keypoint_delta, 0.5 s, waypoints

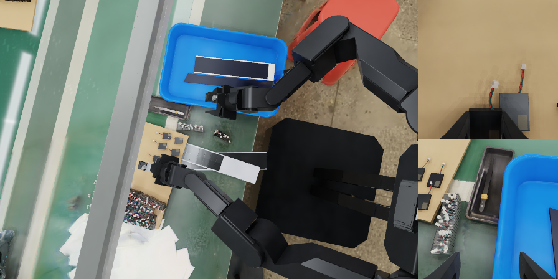R -4 1004 171, -74 67 2, 4 1 100, 45. L -191 1098 -34, -54 83 14, 25 0 97, 23. Camera 1133, 0 100 6, 100 0 0

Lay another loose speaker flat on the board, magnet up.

R500501500500498495500498504 L481506497500503489505503497
